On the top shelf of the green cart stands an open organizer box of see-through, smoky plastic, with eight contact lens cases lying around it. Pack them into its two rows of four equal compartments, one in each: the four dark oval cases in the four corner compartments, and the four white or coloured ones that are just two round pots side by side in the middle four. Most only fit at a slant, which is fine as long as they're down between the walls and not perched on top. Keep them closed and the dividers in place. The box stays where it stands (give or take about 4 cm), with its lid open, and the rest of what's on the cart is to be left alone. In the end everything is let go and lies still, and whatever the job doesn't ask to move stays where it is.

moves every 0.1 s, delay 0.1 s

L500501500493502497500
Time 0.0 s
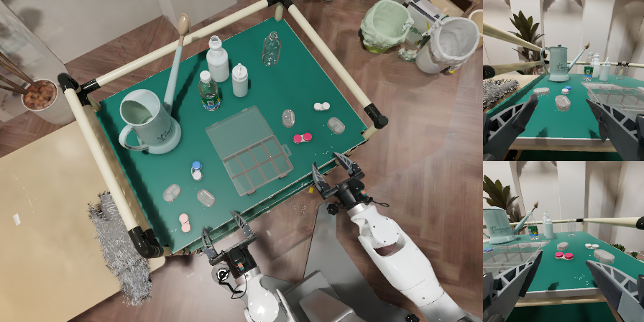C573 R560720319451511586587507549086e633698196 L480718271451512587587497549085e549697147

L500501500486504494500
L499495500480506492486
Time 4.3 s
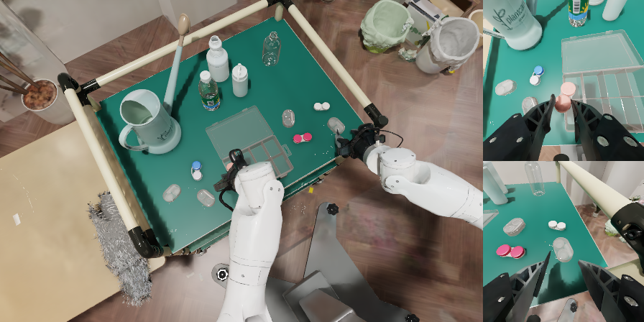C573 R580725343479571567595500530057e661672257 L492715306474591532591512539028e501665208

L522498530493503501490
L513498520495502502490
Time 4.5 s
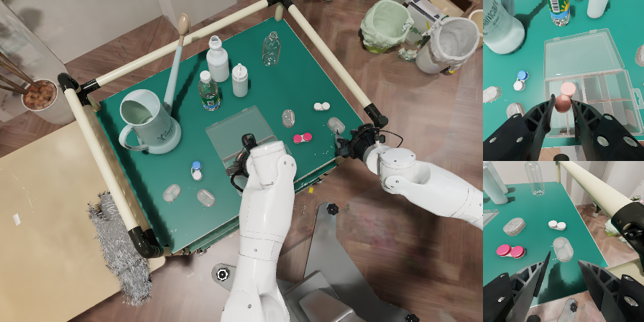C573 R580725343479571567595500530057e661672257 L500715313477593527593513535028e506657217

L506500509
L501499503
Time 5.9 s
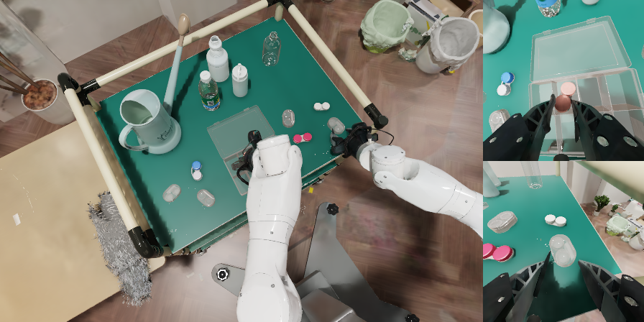C573 R579733348479571567595500530050e656674258 L502724316476594524593515533029e512651223

R500498501500500501460 L498500500500500500509
R500498501500500501463
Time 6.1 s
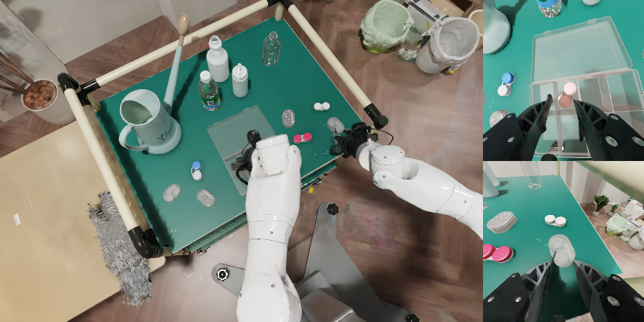C573 R578733348479571567595500530038e656674258 L502724316477594524593515533038e512651223

R501498502500500500463
R501499502501500500463
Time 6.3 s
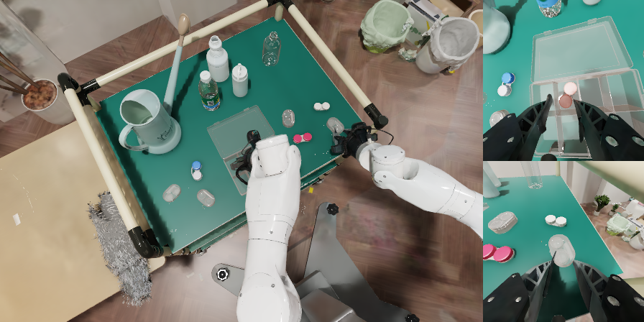C573 R578733348478571567595500530038e656674258 L502724316476594524593515533038e512651223

R501499501
hold
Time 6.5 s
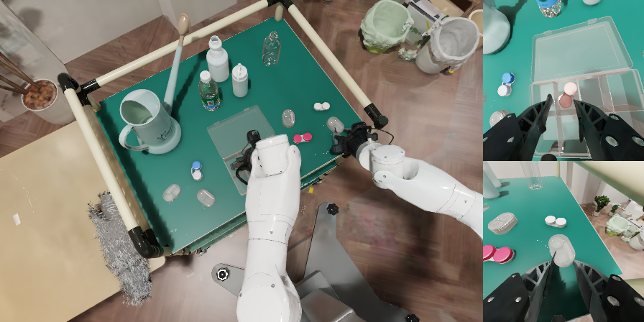C573 R578733348479571568595500530038e656674258 L502724316476594524593515533038e512651223

R500495500 L500495499
R500491500 L501490498
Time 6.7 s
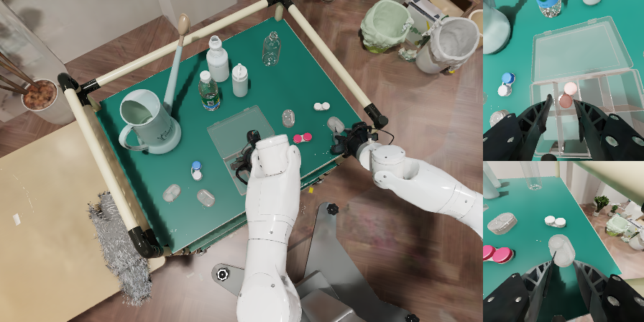C573 R579733348479571567595500530038e656674258 L501724316476594524593515533038e511651223

R496479498496502498490 L504483499
R492470495492504496490 L505479499
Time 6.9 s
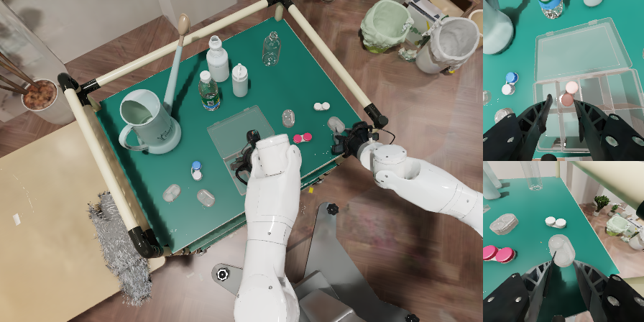C573 R579731347480572566596499529038e656673259 L501722315476594524593516533038e510651223

R472461488490504496490 L488480494507501500500e465494481
R460462479488505495490 L471483489513501500500e447496465
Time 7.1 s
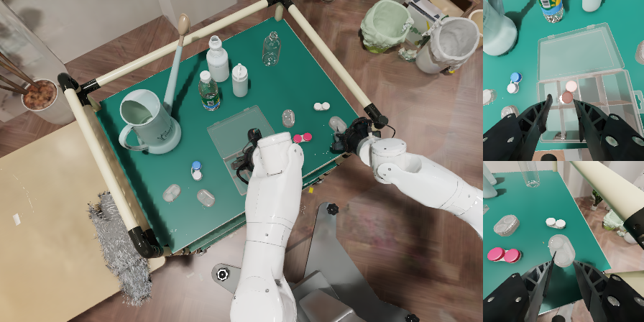C573 R578726345486578561597497526038e652674261 L502717315477594526593514533038e506650220

R449467473487505495490 L449495480514500502500
R450475473486506495490 L448503480516501501500
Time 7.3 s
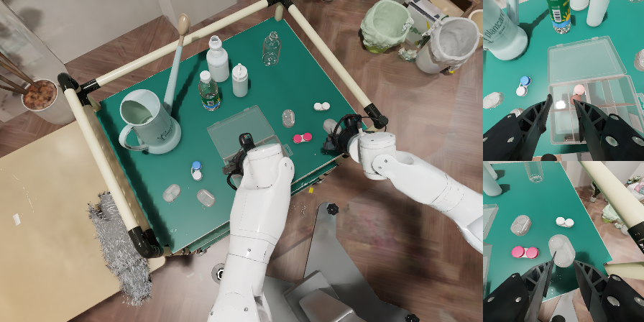C573 R569719339492585553597495522038e641674264 L494714313476590536593511535038e495649213

R450482471486506494490 L447514478516501501500
R455482475488506491490e454414545 L446518478515501501500
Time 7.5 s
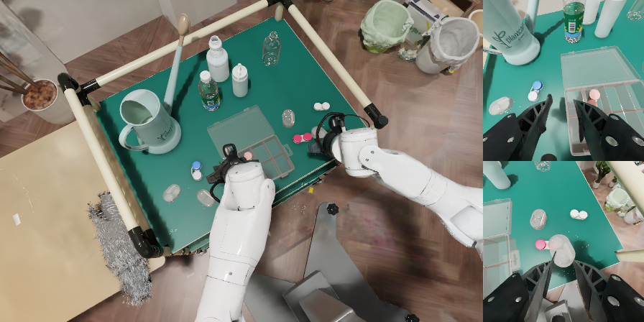C573 R558716331496591541598496519038e630668270 L483714310476585547593507535038e486651203

R457486476488506489490e439423526 L454522480513501500500
R456486479490506489490 L458525481512500500500
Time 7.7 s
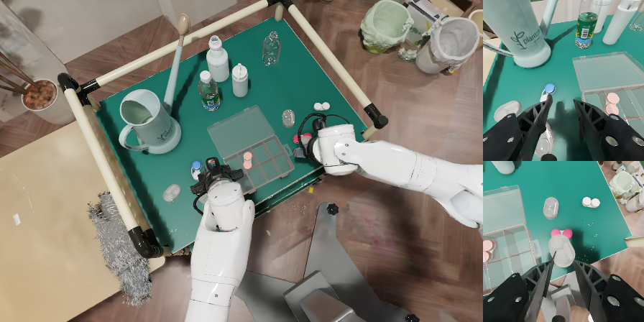C573 R548714324502595530599493515038e620653278 L472717307476578557594504535038e481652193

R459491480490506491490 L475524487509500500500
R463495480490506493490 L486523490505500500500
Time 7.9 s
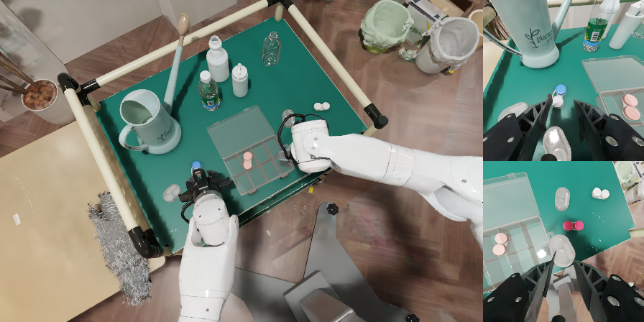C573 R538713318510597520598487513038e606642278 L464721304476573564594501535038e478654187

R476499489494505495490 L497512497
R485501495497503496490 L498506497
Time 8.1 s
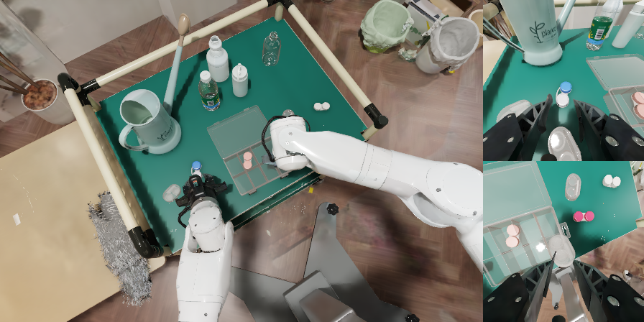C573 R531712313514598512598484511038e593638274 L462725303476571566594500534038e478655185

R494502499498502498490
R498499501
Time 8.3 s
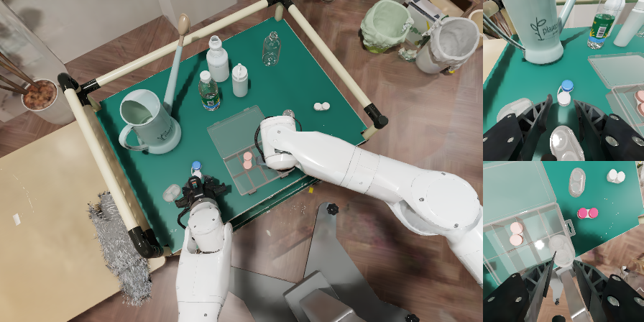C573 R529713312517598509598483510038e587637270 L462725303476571566594500534038e478655185

R501499502
hold
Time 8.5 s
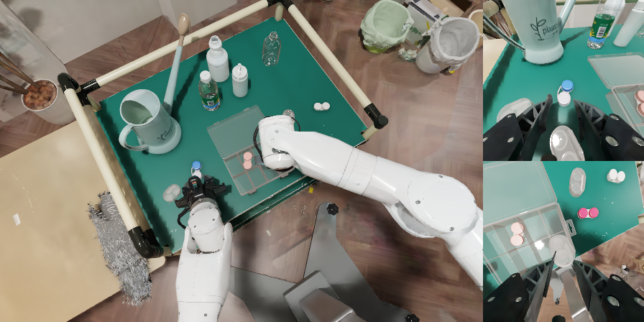C573 R528713312517598509598482509038e585637269 L462726302476571566594500534038e478655185

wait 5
R506503501500498501490
R511506502500496502490
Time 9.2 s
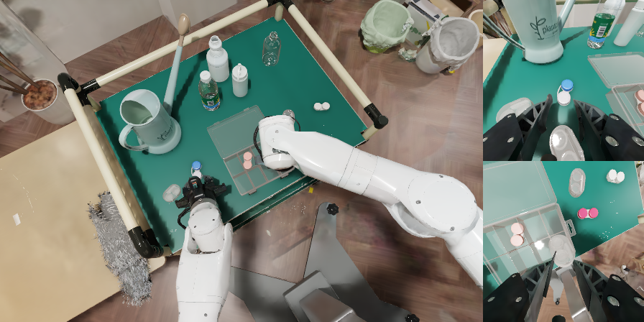C573 R529713312517598510598483510038e587637270 L462726302476571566594500534038e478655185

R508513501 L499509506
R501519498 L497518512
